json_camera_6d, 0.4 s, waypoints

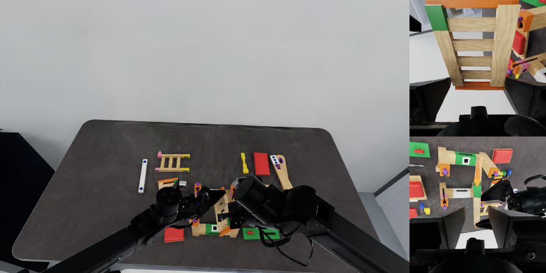R 84 214 590, -34 32 88, -94 -5 -35, 31. L 41 198 688, 86 -15 49, -33 57 76, 78. Camera 886, 2 -66 -75
{"right": {"position": [0.084, 0.214, 0.590], "rotation": [0.063, 0.946, -0.316, -0.937, -0.053, -0.346], "gripper": 0.031}, "left": {"position": [0.041, 0.198, 0.688], "rotation": [0.391, 0.811, -0.436, -0.330, 0.565, 0.756], "gripper": 0.078}}

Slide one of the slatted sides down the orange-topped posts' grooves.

{"right": {"position": [0.072, 0.223, 0.615], "rotation": [0.065, 0.939, -0.338, -0.920, -0.075, -0.384], "gripper": 0.030}, "left": {"position": [0.042, 0.193, 0.682], "rotation": [0.384, 0.820, -0.424, -0.318, 0.549, 0.773], "gripper": 0.038}}
